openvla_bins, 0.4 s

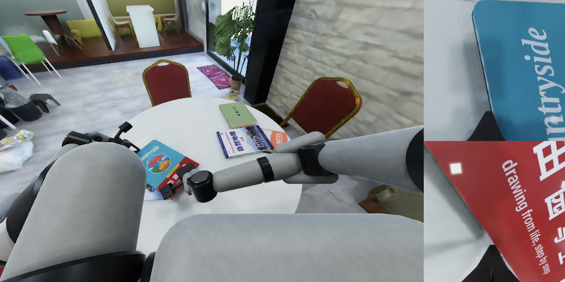R -96 165 622, -22 34 92, -50 -84 19, 0. L -346 45 699, 57 26 78, 72 29 -63, 0. Base. Camera 590, 0 -69 -72

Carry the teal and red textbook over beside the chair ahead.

120 106 116 135 124 131 0 138 125 117 124 137 125 0 128 128 128
